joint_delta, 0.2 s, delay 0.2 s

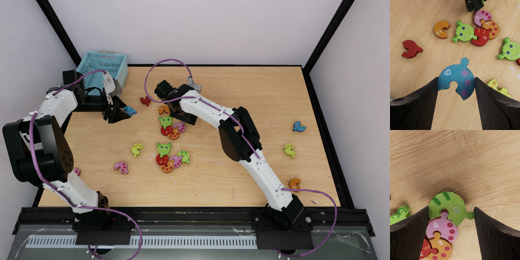R joints 45 147 129 -60 30 66, 415 31 33, 50 -22 -84, -41 -91 -1, 61. L joints 13 100 70 -42 59 69, 373 258 148, 35 -79 -49, -92 -40 -1, 50. Camera -119 -3 849, 50 0 -86, 0 -100 0

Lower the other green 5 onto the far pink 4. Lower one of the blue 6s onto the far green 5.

R505495480511499498487 L500500500500500500488
